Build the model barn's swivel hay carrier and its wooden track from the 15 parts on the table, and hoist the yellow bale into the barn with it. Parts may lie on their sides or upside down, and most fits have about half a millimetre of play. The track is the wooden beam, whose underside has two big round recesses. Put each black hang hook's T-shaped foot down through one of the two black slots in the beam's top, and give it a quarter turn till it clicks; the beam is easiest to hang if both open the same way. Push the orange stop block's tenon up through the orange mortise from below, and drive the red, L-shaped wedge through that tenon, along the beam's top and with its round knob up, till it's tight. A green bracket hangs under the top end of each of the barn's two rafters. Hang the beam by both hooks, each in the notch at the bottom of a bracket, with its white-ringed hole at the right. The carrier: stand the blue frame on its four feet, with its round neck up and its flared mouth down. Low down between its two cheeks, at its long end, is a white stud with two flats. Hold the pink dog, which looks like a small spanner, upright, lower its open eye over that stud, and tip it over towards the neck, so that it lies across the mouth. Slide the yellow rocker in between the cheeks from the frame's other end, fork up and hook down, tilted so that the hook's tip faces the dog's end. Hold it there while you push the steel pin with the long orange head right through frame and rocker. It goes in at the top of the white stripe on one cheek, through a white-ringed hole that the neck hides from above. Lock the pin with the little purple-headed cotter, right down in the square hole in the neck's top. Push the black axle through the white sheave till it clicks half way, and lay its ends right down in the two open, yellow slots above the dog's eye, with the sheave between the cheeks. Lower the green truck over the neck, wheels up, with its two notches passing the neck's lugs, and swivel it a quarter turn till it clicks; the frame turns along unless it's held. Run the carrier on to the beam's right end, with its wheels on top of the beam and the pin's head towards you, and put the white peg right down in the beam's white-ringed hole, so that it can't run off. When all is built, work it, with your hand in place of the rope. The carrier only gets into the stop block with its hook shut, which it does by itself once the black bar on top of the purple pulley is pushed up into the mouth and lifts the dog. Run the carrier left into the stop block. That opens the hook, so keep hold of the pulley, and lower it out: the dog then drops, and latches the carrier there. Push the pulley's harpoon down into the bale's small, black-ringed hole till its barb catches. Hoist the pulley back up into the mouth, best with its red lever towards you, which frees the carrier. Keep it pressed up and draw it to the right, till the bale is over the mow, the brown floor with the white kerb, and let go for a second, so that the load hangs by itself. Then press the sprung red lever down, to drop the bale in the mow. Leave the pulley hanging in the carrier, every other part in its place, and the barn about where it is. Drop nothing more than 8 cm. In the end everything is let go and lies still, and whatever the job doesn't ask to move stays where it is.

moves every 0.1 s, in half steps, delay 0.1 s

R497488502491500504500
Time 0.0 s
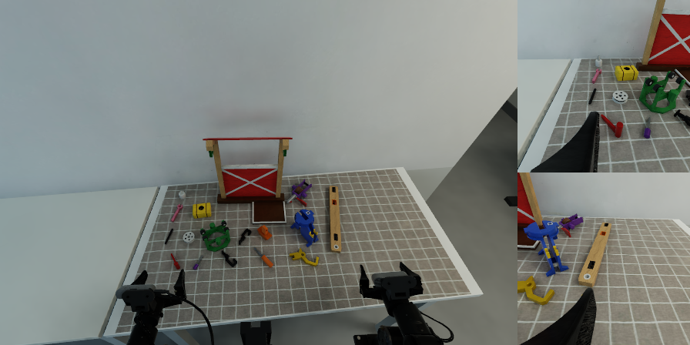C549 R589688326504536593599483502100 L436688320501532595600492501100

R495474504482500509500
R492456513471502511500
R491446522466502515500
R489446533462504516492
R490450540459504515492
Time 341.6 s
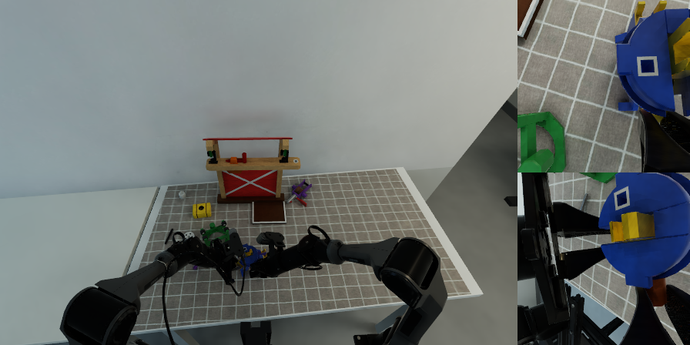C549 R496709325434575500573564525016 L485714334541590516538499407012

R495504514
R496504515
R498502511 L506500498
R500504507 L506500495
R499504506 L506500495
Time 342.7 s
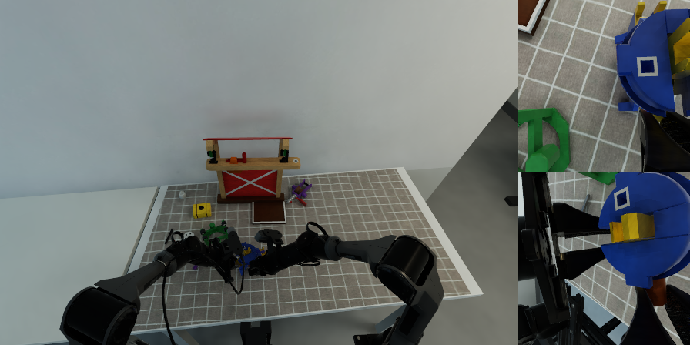C549 R496709327434575498572564527016 L484714335541590518540500408011

R499502496499500498490 L498500504503498500490
R498502497499500498514 L498500504503500500514
R499502498499500498511 L500500503501500502511
R499502498500500500508 L500500503500500500508
R501500494 L493500508
R501498492 L492500509
R501498492 L490500510500494500500
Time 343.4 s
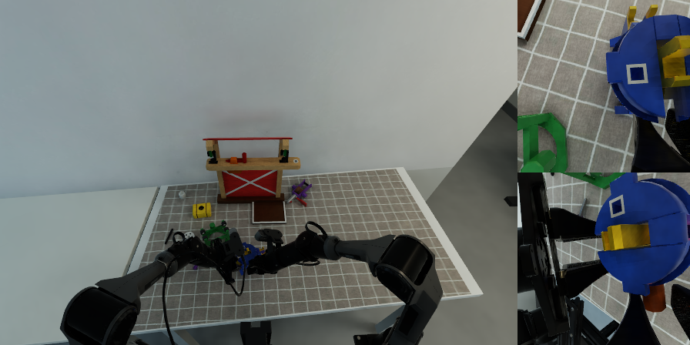C549 R496710328435576500573563525026 L485714334541590517537500407022

R514486492 L482484506500494500500
R528474491498498501500 L474468502500494500500
R534466489 L469458498501494502500
R537462485 L467456499503494500500
R524474482 L474470505503492500500
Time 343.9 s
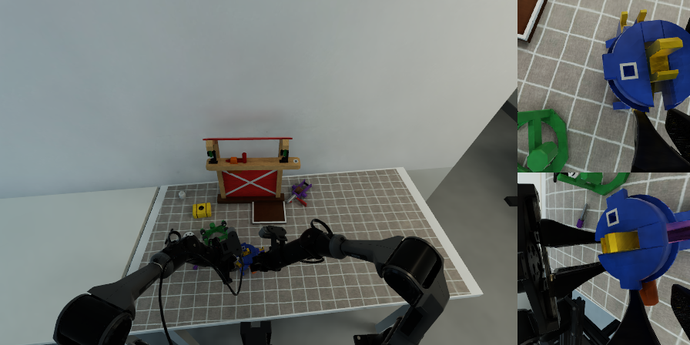C549 R499707329435576501574563524026 L484710332542590516536500407022

R516486481 L479482508503492500500
R507494480 L484490512503492500500
R506496481 L485492513503492500500
R506496481 L485494513503492500500
R506496481 L485494513503492500500
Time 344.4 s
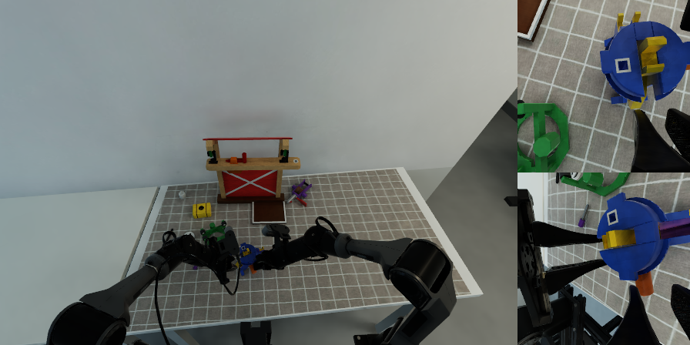C549 R501705329435576501574563524026 L482708332542590516536500407022

R506496481 L487494512503492500500
R504496482 L487494512503492500500
R504496482 L487494512503492500500
R504496485 L487494512503492500500
R503496488 L487494512503492500500
R503496488 L488494511503494500500
R502496489 L493496508
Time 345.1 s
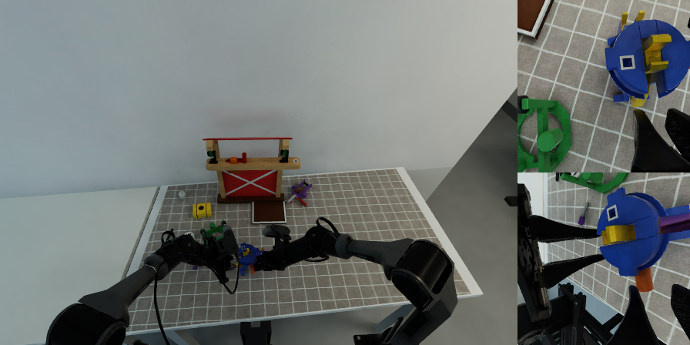C549 R501704328435576500573564524026 L482708332541590517538500408022

R502496489 L496498505
R502498489 L498498504
R502498489 L498498504
R502496489 L498498504
R502496489 L498498504
R502496489
R502496489
R502496489
R502496489
R502496489
R503498490
R502500493
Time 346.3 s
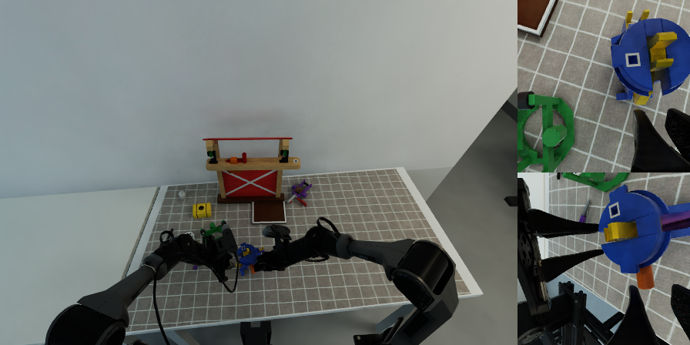C549 R501704328434575499573564525026 L481707333541589518539500408022

hold
hold
hold
L466496495497484502500
L432490488494468505500
L393488477488446507500
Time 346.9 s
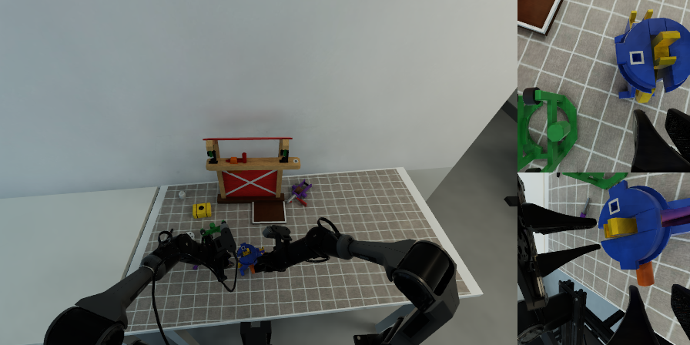C549 R501704327434575499573564525026 L478706334540589521543502410022

L374494461484436509500
L371508453483430507506
L376516453483428507506
L398536466486434505505
L418552476490440503500
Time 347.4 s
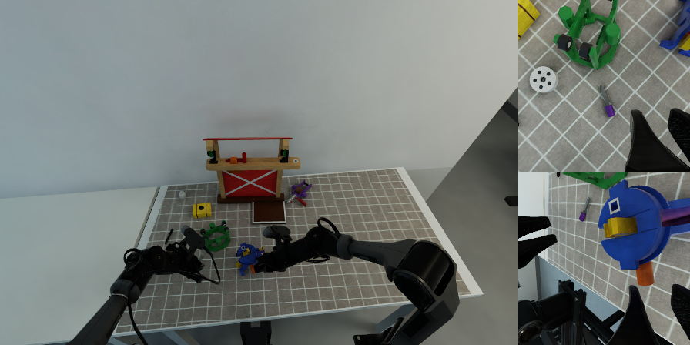C549 R501704327434575499573564525026 L454703330523592530579500438027

L452564493493460500500
L479564508497476500500
L494546509499490498500
L501532502
L502520496
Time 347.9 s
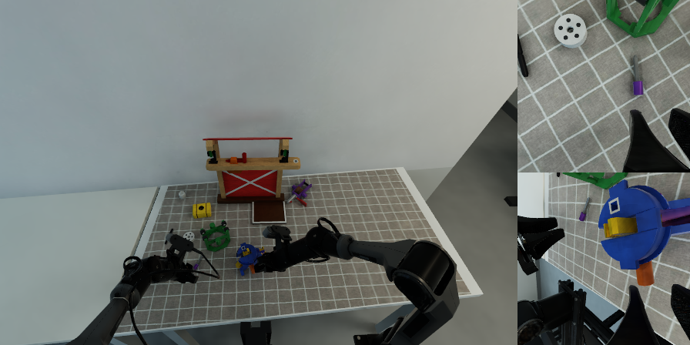C549 R501704327434575499573564525026 L446712330516593533591500458028

L502518493
L503516490
L503516490
L503516490
L502516489
L500516490
L500516490
L503516490
L503516490494500499500
L503516490
L503516490
L503516490
L501516492
L500516490
L501516492
L503516490494500499500
L503516490
L503516490494500499500
L503516490
L503516490
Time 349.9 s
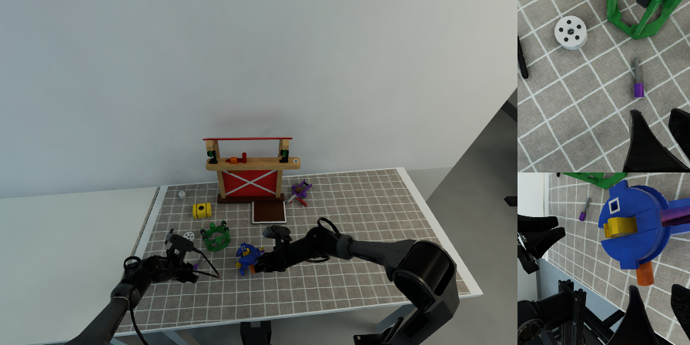C549 R501704327434575499573564525026 L446712331516593533591500458028

L501514492
L500512493
L501512494
L501512494
L501510494
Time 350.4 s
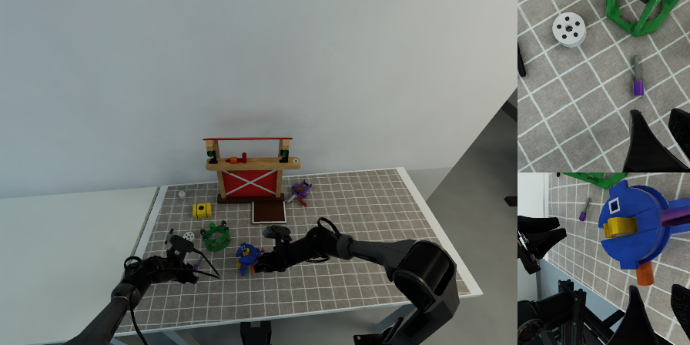C549 R501704327434575499573564525026 L446713330516593533591499458028

L502510493
L502510493
L502510493
L501510494
L501510494
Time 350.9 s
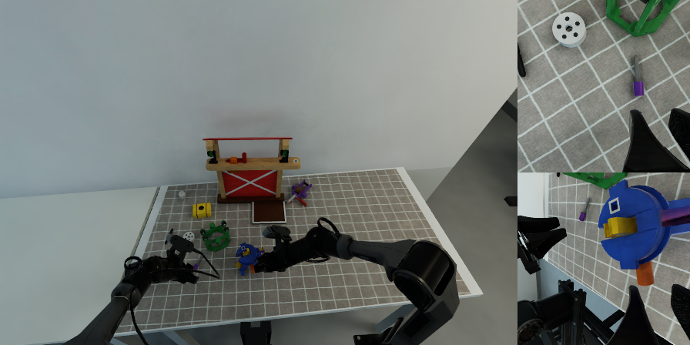C549 R501704327434575499573564525026 L446713330516593533591499458028

L501510494
L502510493
L502510493
L502510496
L502508496
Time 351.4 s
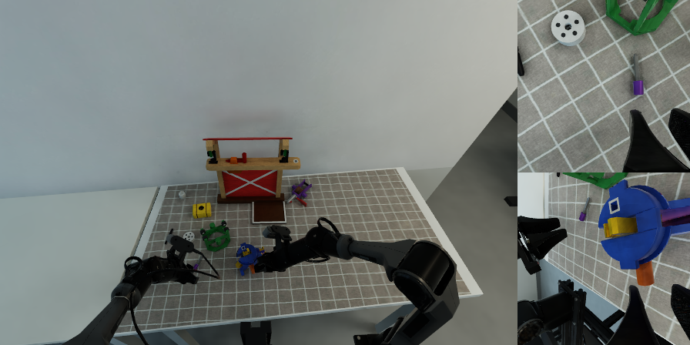C549 R501704327434575499573564525026 L446713330516593532591499458028

L500508497
L500506497
L504522502
L506536508
L508542511
L507534510
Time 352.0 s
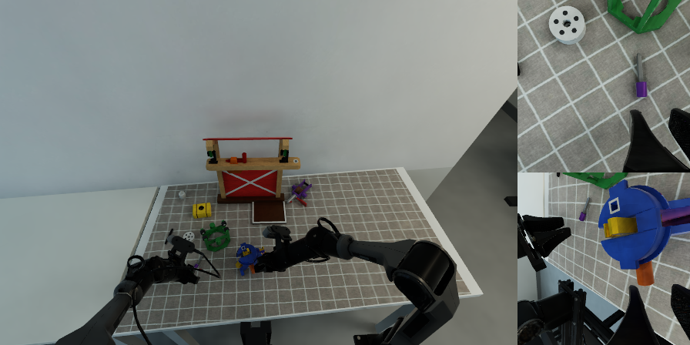C549 R501704327434575499573564525026 L446716331516593532591499458028

L509528508
L508524507
L506524505
L505522504
L506522501
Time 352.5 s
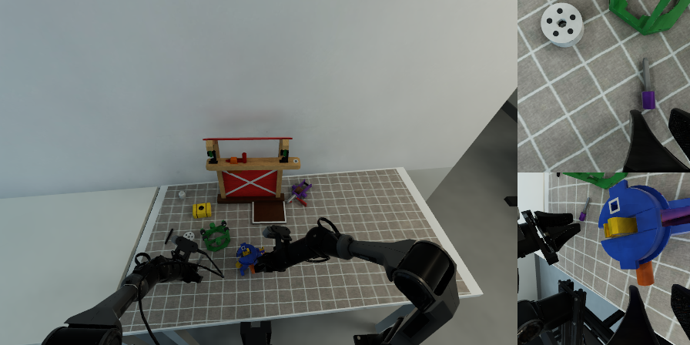C549 R501704327434575499573564525026 L447721333516593532591499459028

L506522501
L506520501
L504514499
L503510498
L504508495
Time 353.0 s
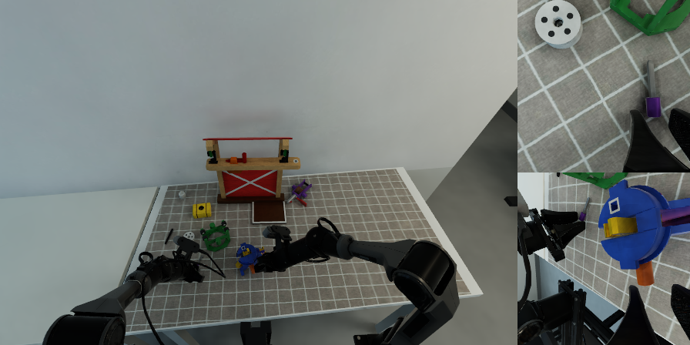C549 R501704327434575499573564525026 L448723334516593532591499459028

L502508493
L502506493
L502506493
L501506494
L501506494
L502506493
L502506493
L502506493
L501506494
L501506494
L502506496
L502506496
L502506496
L502504496
L502504496
L502504496
L500504497
L500504497
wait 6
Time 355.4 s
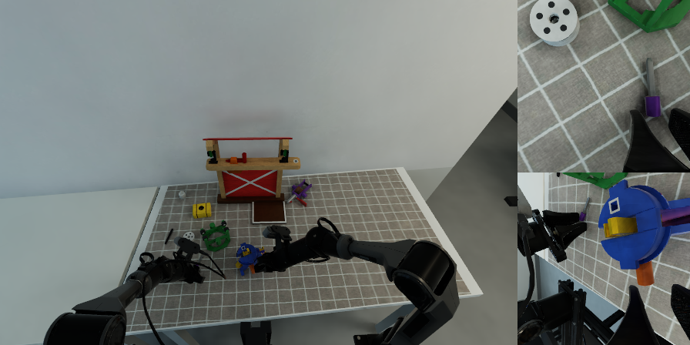C549 R501704327434575499573564525026 L448724334516594532591498458028

L500500500498498501472
L500500500500498500472
L500498500500498500486
L498500501500500500491
L500500500500500500491
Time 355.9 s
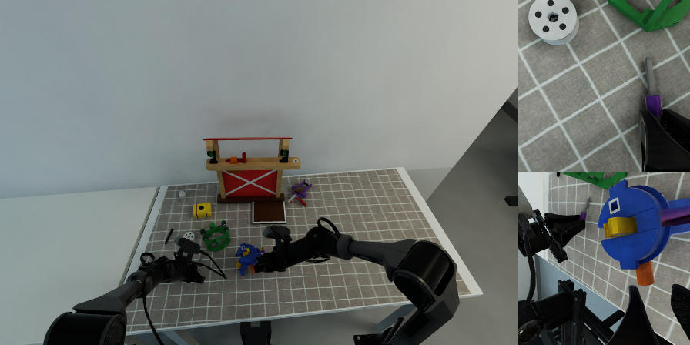C549 R501704327434575499573564525026 L448724334516594531591498459011

L500500500500500500491
R529488516509502496500 L498474501
R558474532515502494500 L500450503
R599462546525506487500 L502426503499490496491
R622458551530506483500 L505410506498482491491
R642462547532510476500 L512414506495464479491
R650466541531510472500 L519420506492450469491
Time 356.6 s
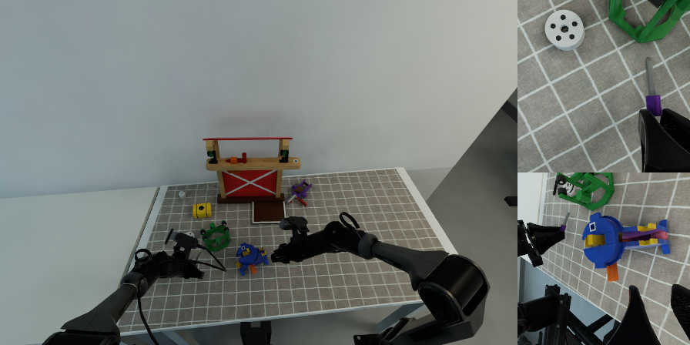C549 R517697334439579512577555533026 L449715334517594530593494465011

R655472535531514467500 L527432503490442463491
R657474528529518466500 L531438505488438460491
R659478520529520461500 L538442507485438456491
R658480515528522460500 L540444508484438455491
R645482508523524463500 L545448507483440453491
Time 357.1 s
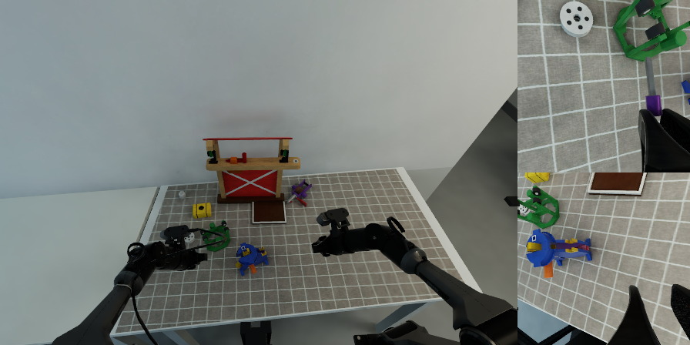C549 R549690341460585535590528535026 L454705335527591530595470506011

R630484501519524466500 L548450507483440453491
R606486496516520471500 L549450509480442453491
R589488496512518476500 L549450509479444451491
R554492500508512487500 L552450509476446451491
R526496501504508495500 L552452509474446452491
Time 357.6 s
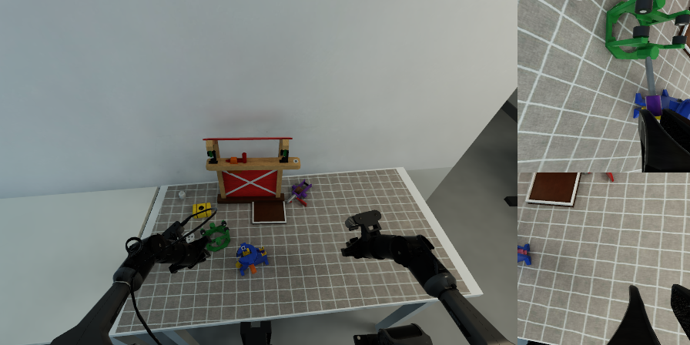C549 R573687341485585550597503525026 L463697337542585532570447548011

R508498501 L553452511472448451491
R502500503 L554454510470450450491
R502500503 L554456510468452449491
R502500503 L554456510465452449491
R501500504 L556456511464454447491
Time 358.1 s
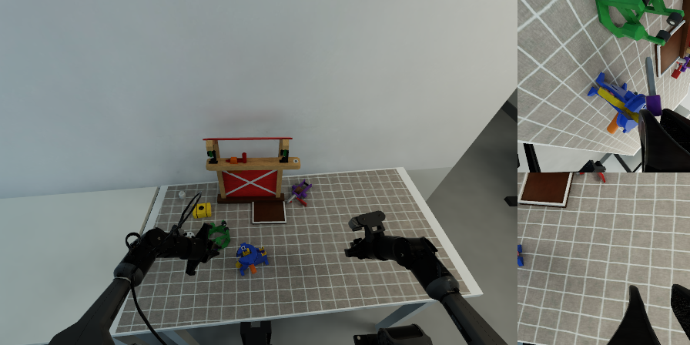C549 R575687340487585550597502523026 L472690339556575535527444578011

R501500504 L556456511462456449491
R501500504 L556456511461458447491
R501500504 L555456514461460447491
R501498504 L552462514459462448491
R501498504 L549466513458464449491
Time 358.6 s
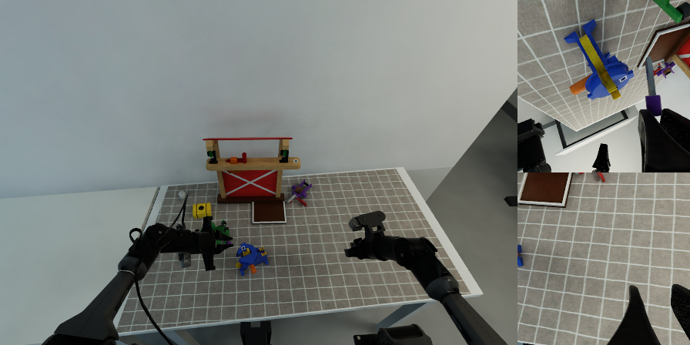C549 R575687340487585550597502523026 L481685342568563537483464592011

R501498504 L543474515461470454491
R501498504 L539482516466474458491
R501498504 L531500512475482466491
R501498504 L525516507481488474491
R501498504 L514516502489494486491
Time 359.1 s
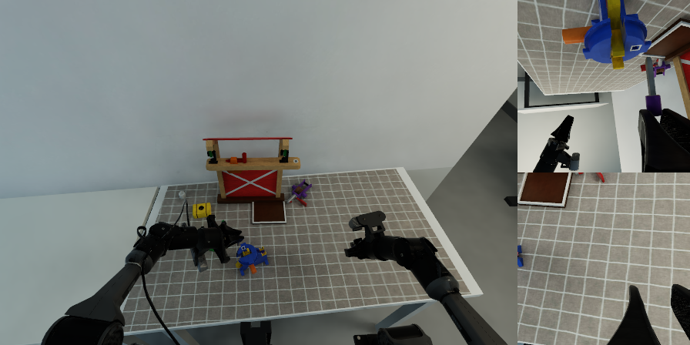C549 R575687340487585550597502523026 L488684346577551539458495590011

R501498504 L508506501497498492491
L504496499
L504496499
L503496498
L503496498
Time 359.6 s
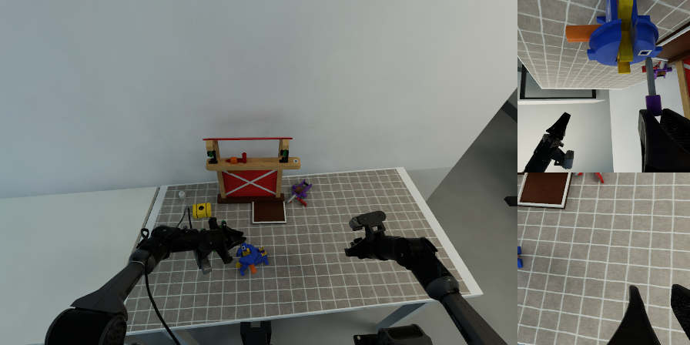C549 R575687341487585551597502522026 L489686346578549539456499590011

L503496498
L503496498
L503496498
L503496498
L503496498
L502496499
L500498497
L502496499
L502496499
L502496499
L500496497
L502496499
hold
hold
L502498499
L500498497
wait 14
L500502500502498496509
L498504501505498494500
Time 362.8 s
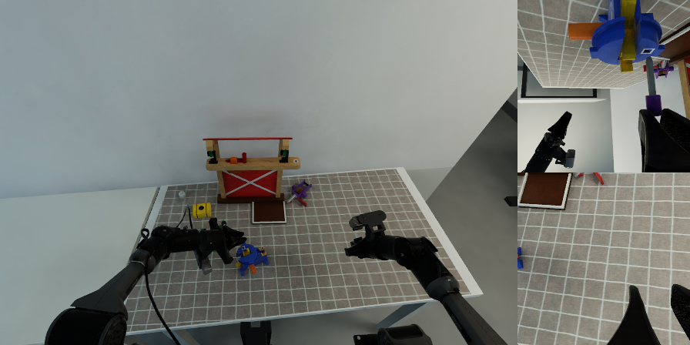C549 R575686341487585551597502522026 L490686345578549539456500590011

L498506501507500492500
L497508502507500492500
L500510500
L503514500
L501510504
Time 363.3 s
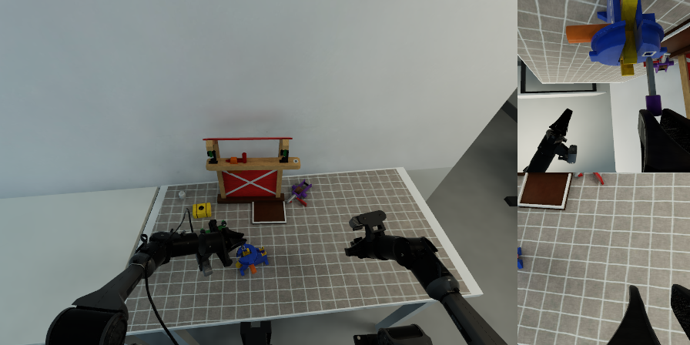C549 R575686341487585551597502522026 L490687345580544540456497590011

L498508507
L495506504
L496504498
L500504497
L504506495
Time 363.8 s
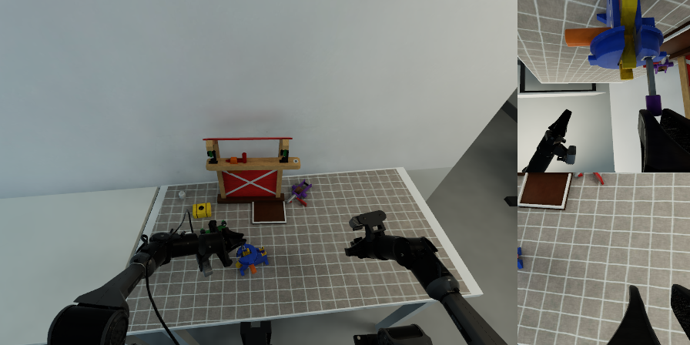C549 R575686341487585551597502522026 L490688346580543541456498590011

L504506499
L504508505
L500510503
L497512502
L496518501
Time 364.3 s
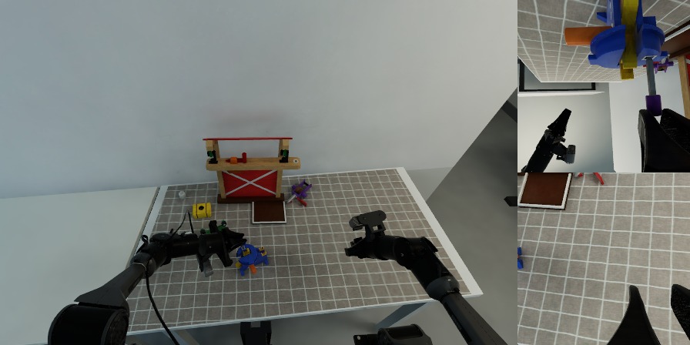C549 R575686341487585551597502522026 L490688346581543541456498590011

L496524501
L497524500
L497526500
L497526500
L496524501
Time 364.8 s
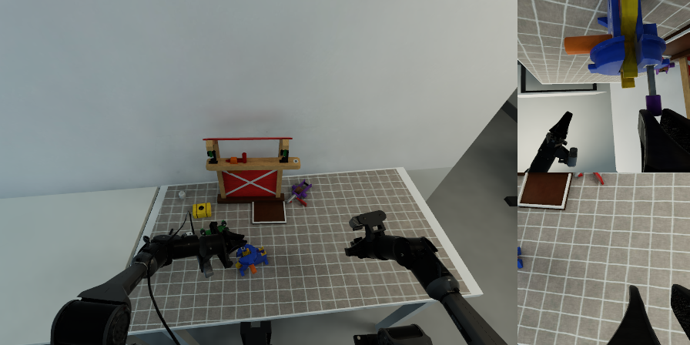C549 R575686341487585551597502522026 L490690346581542540457497590011

L496526501
L496528501
L497530500
L497534500
L496536498495498504500
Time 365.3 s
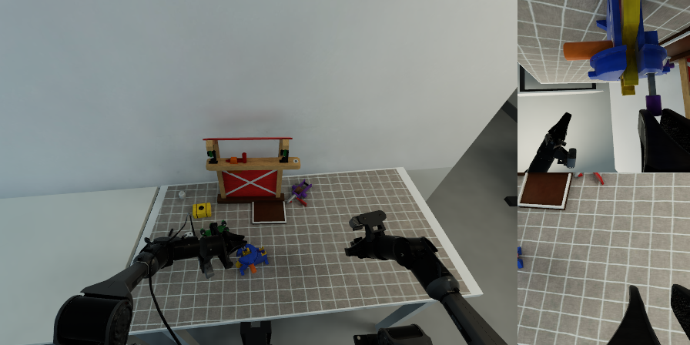C549 R575686341487585551598502522026 L490691346581541541456497590011

L500500500500500500500
L500500500
hold
hold
hold
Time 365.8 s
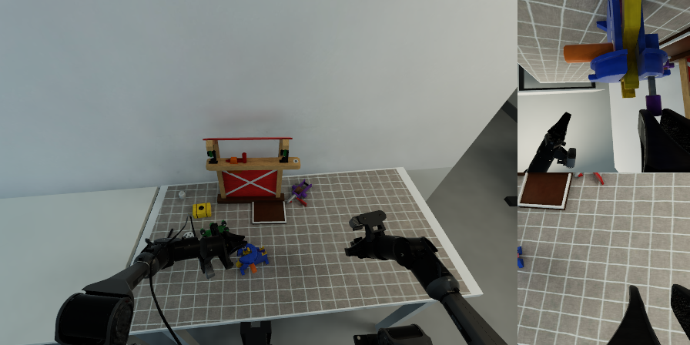C549 R575686341487585551598502522026 L490692346582540542456497590011

hold
hold
hold
hold
L498502501501500502514
L498502501500500500510
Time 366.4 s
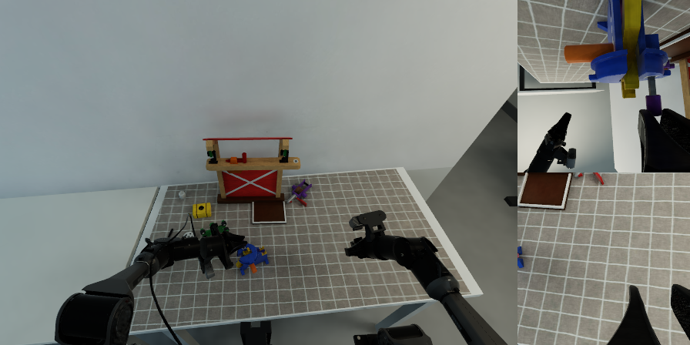C549 R575686341487585551598502522026 L490692346582541541456498590014

L489496496500500500505
L481490491
L479486488
L484482485
L488484484
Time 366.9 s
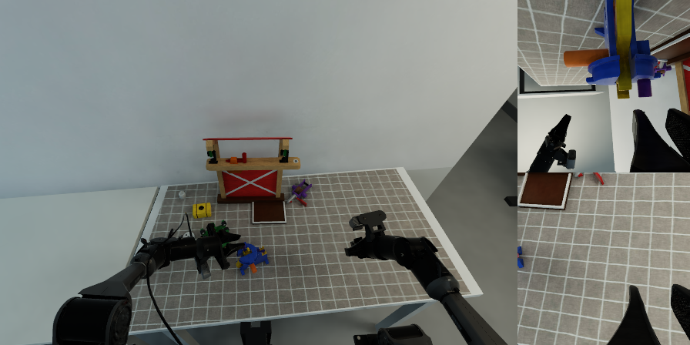C549 R575686341487585551598502522026 L487692346581542541456497590022

L490486483
L490488483
L488488484
L492488486
L496490488
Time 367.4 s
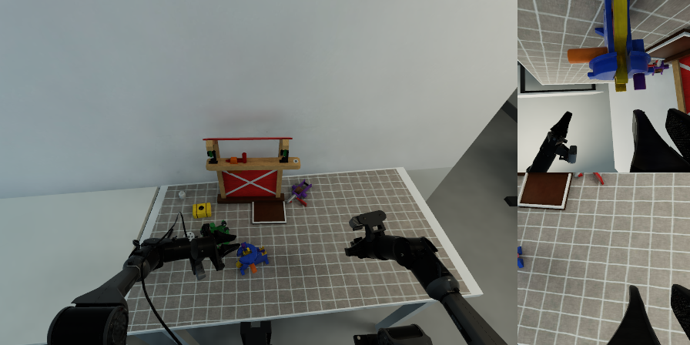C549 R575686341487585551597502522026 L484690344581542541456497590022

L502492489
L503494490
L504494492
L504496492
L504496492
L504496492
L504494492
L502494493
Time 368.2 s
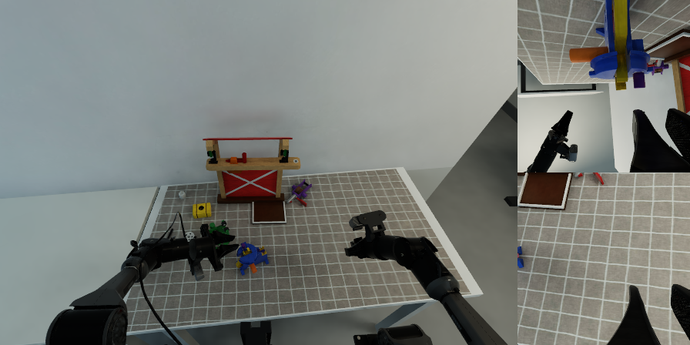C549 R575686341487585551597502522026 L483689344581542541456497590022

L504494495
L502496496
L502496496
L502496496
L502496496
L502496496
L502496496
hold
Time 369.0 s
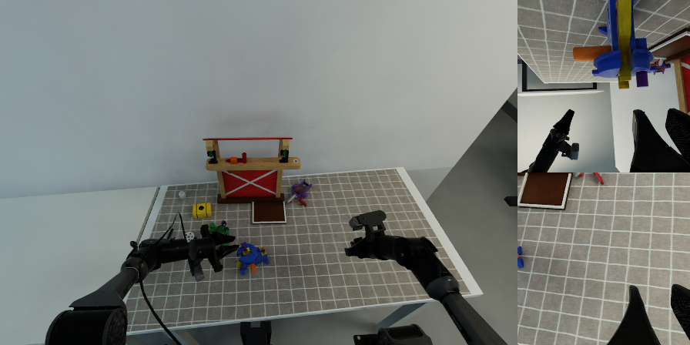C549 R575686341487585551598502522026 L484689343582541540457497590022

hold
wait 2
L494504505512508509500
L486512508523516521500
L474518509534528532500
L466524511541534542500
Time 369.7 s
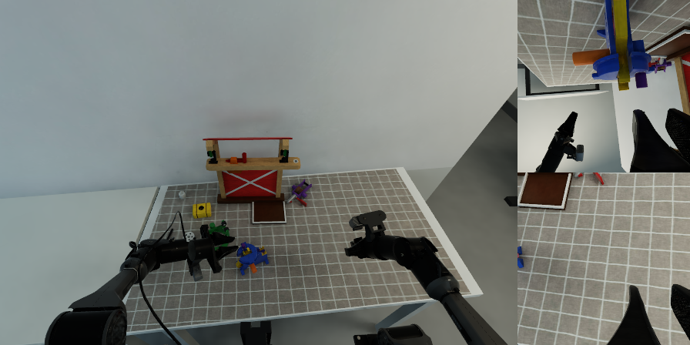C549 R575686341487585551598502522026 L483689343581543540461490591022

L458528511543540548500
L456532510542542551500
L448534514542544551500
L443534514541544552500
L439532518540546550500
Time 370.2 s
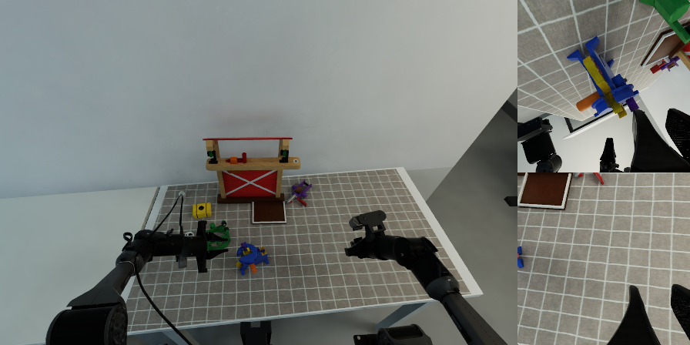C549 R575686341487585551598502522026 L475693344576557532495456590022

L434530519538546551500
L428530521536548553500
L424530521536548553500
L421528524535548554500
L417526526532550553500
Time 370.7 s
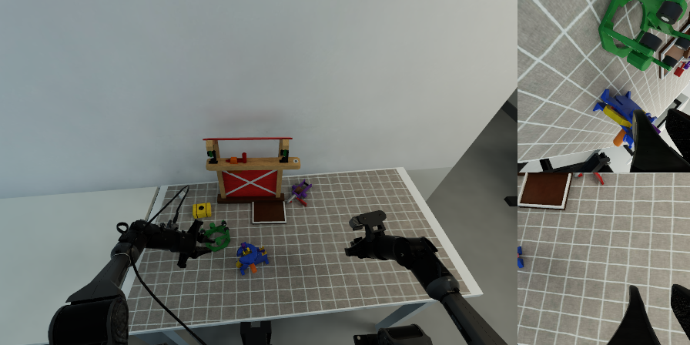C549 R575686341487585551598502522026 L463698346563573526539441571022

L411524528530550555500
L405524530529550556500
L403522530527552557500
L401520534524552557500
L396518537523554558500
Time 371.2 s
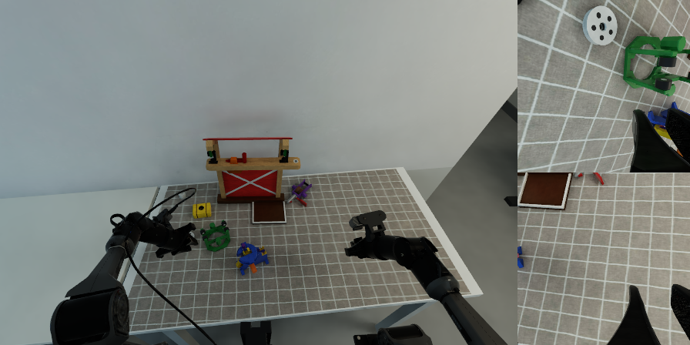C549 R575686341487585551598502522026 L447703348545587521578451539022

L392518540522554556500
L392518540519554556500
L394518541518552554500
L403522544514548549500
L412526545512544546500
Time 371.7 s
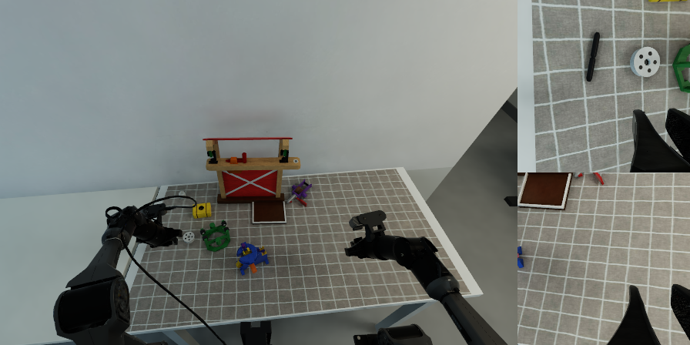C549 R575686341487585551598502522026 L429707351521596519598479501022

L435536543509534536500
L452546540507526527500
L471532534507514517500
L481518524506508511500
L487508517505504506500
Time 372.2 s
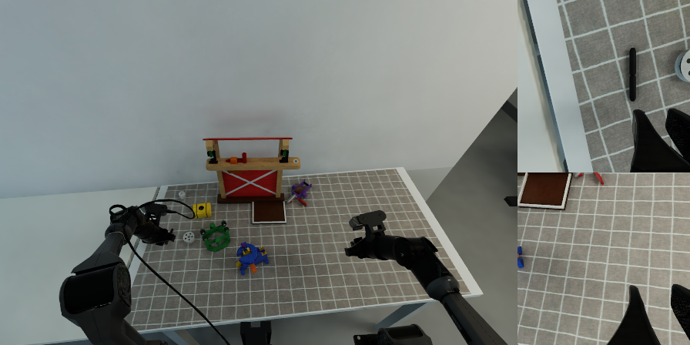C549 R575686341487585551598502522026 L419714356507598519598496482022

L491506512504504505500
L492506513
L492506513
L492506513
L492506513
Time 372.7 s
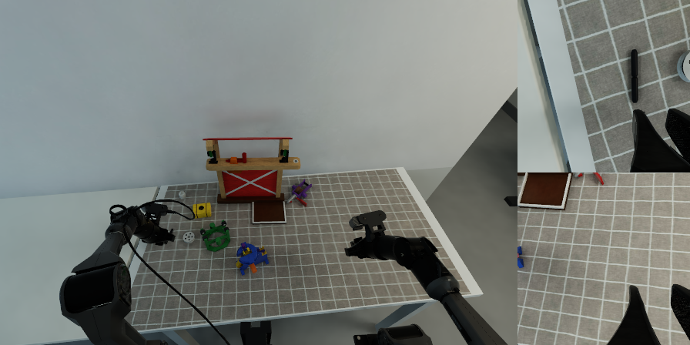C549 R575686341487585551598502522026 L419714356507598519598497480022

L492506513
L493502510
L495500506
L498498504
L498498504
